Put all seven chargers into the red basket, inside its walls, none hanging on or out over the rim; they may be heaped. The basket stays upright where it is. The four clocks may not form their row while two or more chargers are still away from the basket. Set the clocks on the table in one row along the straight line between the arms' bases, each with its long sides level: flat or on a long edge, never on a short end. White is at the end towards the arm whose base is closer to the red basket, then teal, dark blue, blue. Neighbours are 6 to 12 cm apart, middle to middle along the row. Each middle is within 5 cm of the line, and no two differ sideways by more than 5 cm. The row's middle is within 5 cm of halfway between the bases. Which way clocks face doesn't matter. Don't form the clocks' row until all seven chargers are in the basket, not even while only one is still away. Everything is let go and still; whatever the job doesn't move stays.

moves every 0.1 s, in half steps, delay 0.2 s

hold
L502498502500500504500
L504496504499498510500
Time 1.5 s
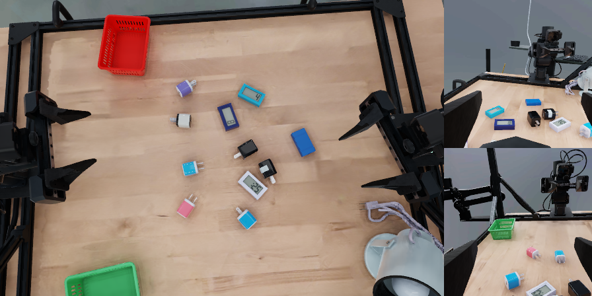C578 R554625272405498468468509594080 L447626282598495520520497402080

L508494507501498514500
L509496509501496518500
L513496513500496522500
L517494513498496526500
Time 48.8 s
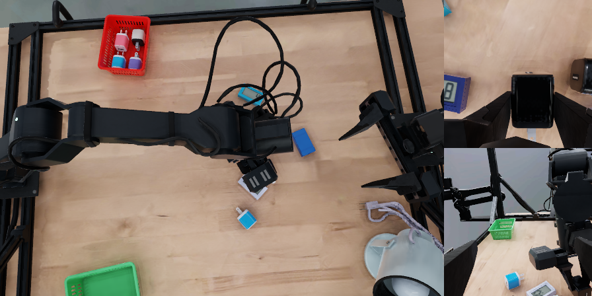C578 R554625272405498468468509594080 L517672287523596512547500412031

L500494500
hold
hold
hold
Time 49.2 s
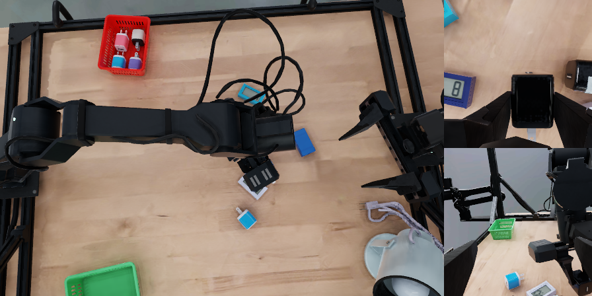C578 R554625272405498468468509594080 L517669287523596512547500412031

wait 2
L495498516500496500490
L479492563500482500490
L453486621500466500490
L421480671500450500490
L389476694500440500490
L359476700500434500490
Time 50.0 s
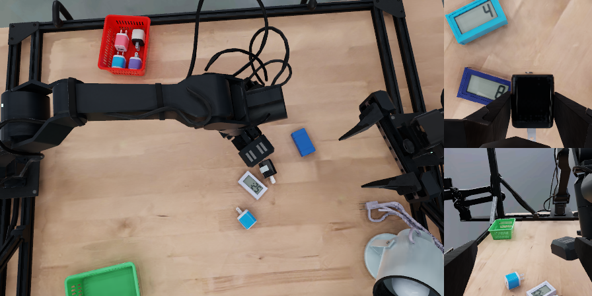C578 R554625272405498468468509594080 L511667303521597516560500420031

L332480688500430500490
L318482661500432500490
L320484627500436500490
L339490592500446500490
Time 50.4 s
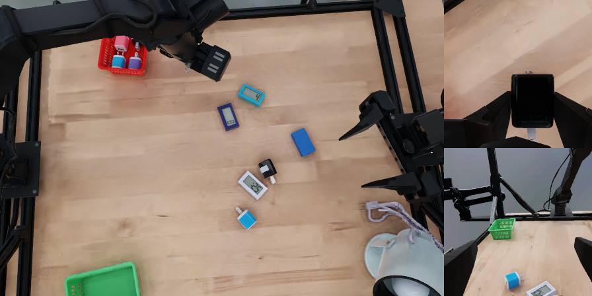C578 R554625272405498468468509594080 L481662343511596524590500456031

L373492559500458500490
L419494532500474500490
L469498512500490500490
L494500500
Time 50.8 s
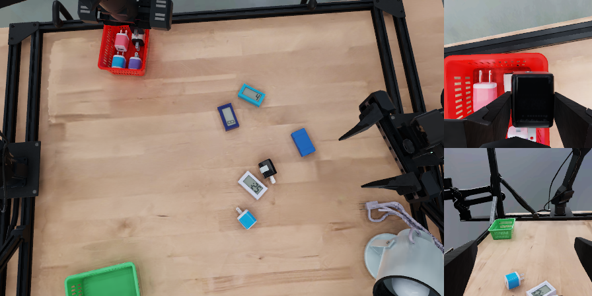C578 R554625272405498468468509594080 L452660360503596526599500489031

hold
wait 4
L502512500
L500524502
L498528500
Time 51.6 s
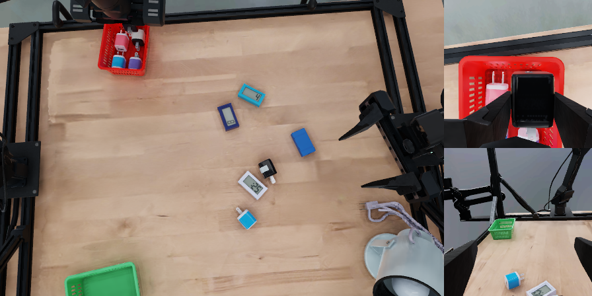C578 R554625272405498468468509594080 L450660361502596526600500492031

L498526500
L500524500
L500520500
L500518500
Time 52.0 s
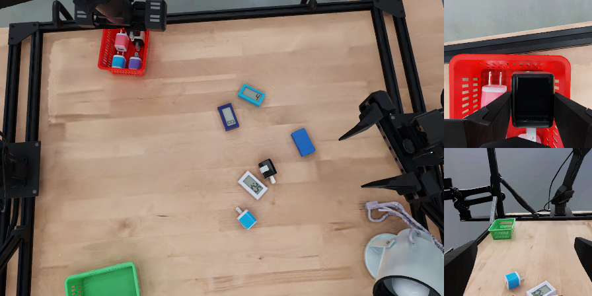C578 R554625272405498468468509594080 L450665361502596526600500492031

L500512500
L500506500500500502514
L498502500500500502505
hold
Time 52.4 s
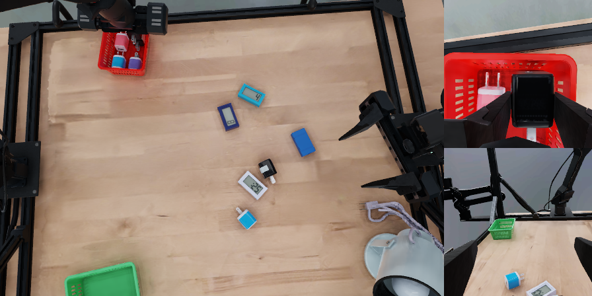C578 R554625272405498468468509594080 L450667361502596526600500492032

hold
hold
hold
hold
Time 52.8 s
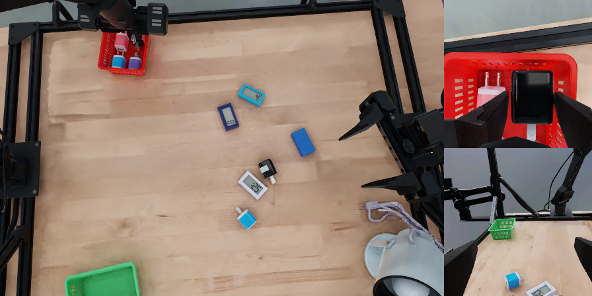C578 R554625272405498468468509594080 L450668361502596526600500492036

L500488498
L500476500
L502468502
L502476502
L500480500502516504520
L500478500501530508520
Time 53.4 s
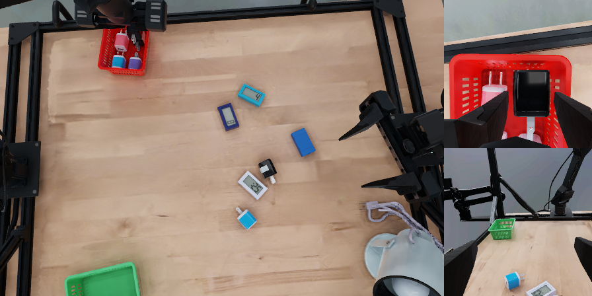C578 R554625272405498468468509594080 L450664361502597526600501492036

L500484500502524506513
L502492500502508502500
hold
hold
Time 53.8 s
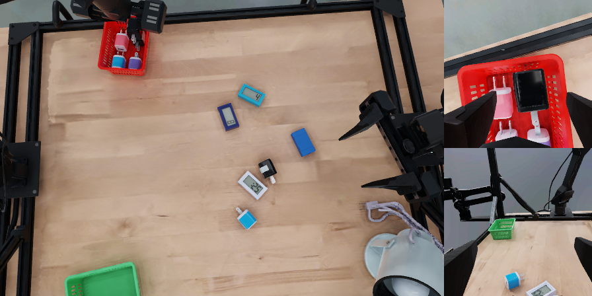C578 R554625272405498468468509594080 L450660361502596527597505477056

hold
L508500497498504500500
L531502484498516502500
L565500467496534502500
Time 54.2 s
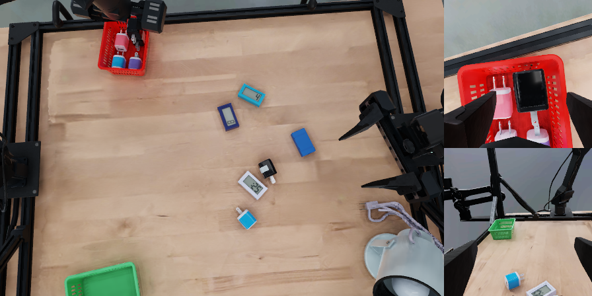C578 R554625272405498468468509594080 L450660361502596527597504478056

L594502447496554502500
L616506424494568502500
L630506401494580502500
L639504376494590502500
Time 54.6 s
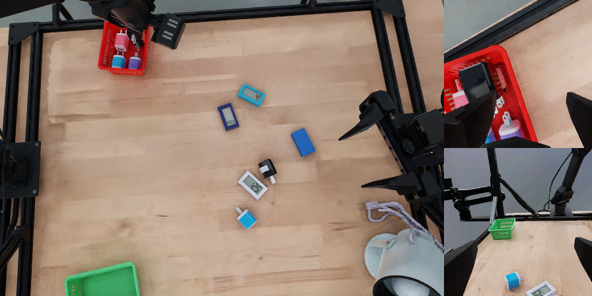C578 R554625272405498468468509594080 L464661353507597523588505452056

L639506352494596500500
L631510331494600500500
L616510314496602498500
L597508303496602498500
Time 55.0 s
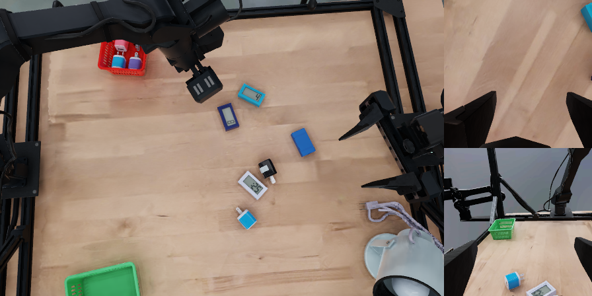C578 R554625272405498468468509594080 L492663326517598510543502410056

L579508297496600496500
L559506302496594496500
L538508314496584496500
L520506333496574494500
